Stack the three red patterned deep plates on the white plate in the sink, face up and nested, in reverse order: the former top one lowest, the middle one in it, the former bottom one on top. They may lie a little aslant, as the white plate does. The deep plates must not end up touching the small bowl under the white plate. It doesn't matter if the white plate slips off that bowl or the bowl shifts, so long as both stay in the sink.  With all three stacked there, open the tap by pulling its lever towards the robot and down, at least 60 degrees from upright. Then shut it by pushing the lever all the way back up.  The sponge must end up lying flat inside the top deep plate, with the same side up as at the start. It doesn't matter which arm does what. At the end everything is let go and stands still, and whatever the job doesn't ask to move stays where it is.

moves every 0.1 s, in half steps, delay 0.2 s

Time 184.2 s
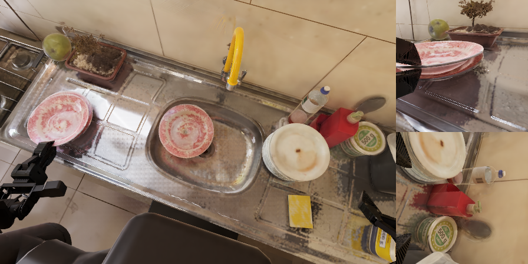C572 R625659263498558582600498505095e559653176 L367689303500548588500588452006e374595186

L499460504
L501476504
L503490501
hold
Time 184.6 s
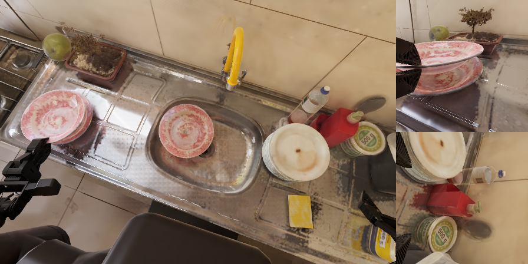C572 R625659263498558582600498505095e559653176 L367682304500547588500588453006e375591184

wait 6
L517496500502500499495
L536494500503500497495
L565494498504502494495
L582492498506502494495
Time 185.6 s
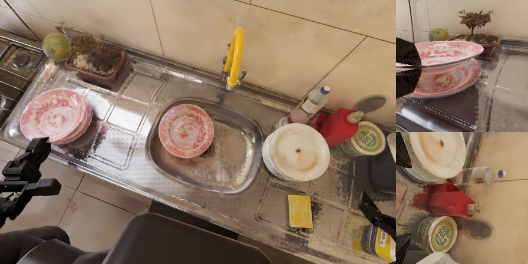C572 R625659263498558582600498505095e559653176 L370681303500547589500589453006e376592183

L607494497508506493495
L622496496508510493495
L631500498508514493495
L629504498509516495495
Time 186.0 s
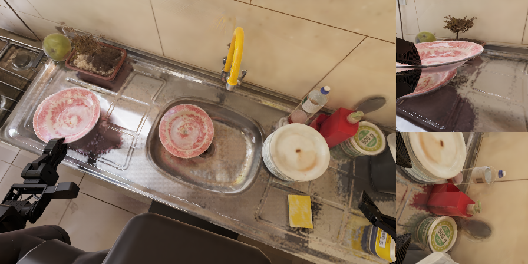C572 R625659263498558582600498505095e559653176 L389680302505542590501591457006e379595180

L629512498508518497495
L631516498506522498495
L632520499504526501495
L630524500505528502495
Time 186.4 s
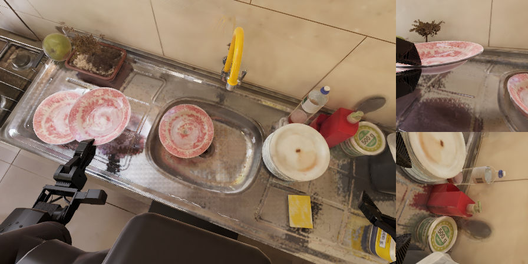C572 R625659263498558582600498505095e559653176 L414682302517538591496593462006e380602181

L627530503503530503495
L624536502502532506495
L623538505503534508495
L624544507502536510495
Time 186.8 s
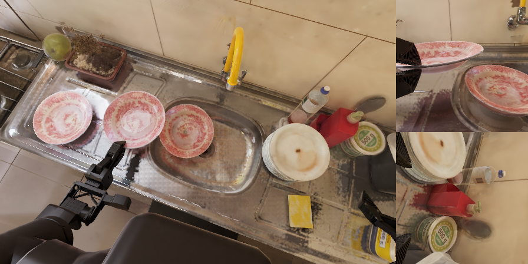C572 R625659263498558582600498505095e559653176 L439688301535537586484593467006e380613187

L617548511502536512495
L611550513502536512495
L587548511500526511495
L568546512502518510495
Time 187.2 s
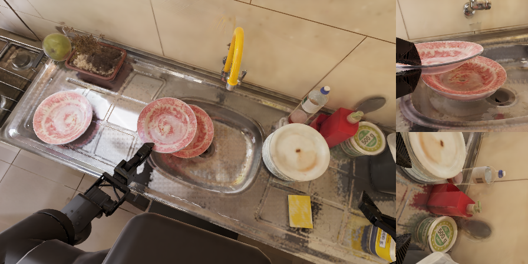C572 R625659263498558582600498505095e559653176 L463699302552541575468591473006e380625198

L545538507501512508495
L529530504499506504495
L515512505501502502514
L510502503500500500508
